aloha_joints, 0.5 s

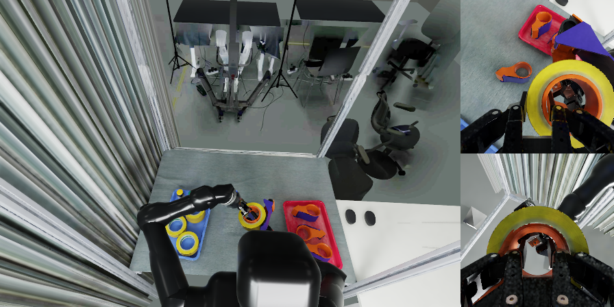R joints -30 -26 66 -93 -129 2 62, 345 -13 339, 27 57 78, -89 45 -2, 31. L joints -84 31 -71 -109 6 19 -67, 382 7 352, 17 -53 -83, -83 -53 16, 30. Camera -67 69 1284, 62 3 -78, 6 -100 2
[-1.463, 0.546, -1.242, -1.902, 0.100, 0.330, -1.163, 0.34, -0.528, -0.449, 1.157, -1.626, -2.246, 0.041, 1.089, 0.35]

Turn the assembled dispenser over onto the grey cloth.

[-1.463, 0.544, -1.247, -1.900, 0.097, 0.331, -1.163, 0.00, -0.457, -0.402, 1.174, -1.557, -2.167, -0.075, 1.157, 0.65]
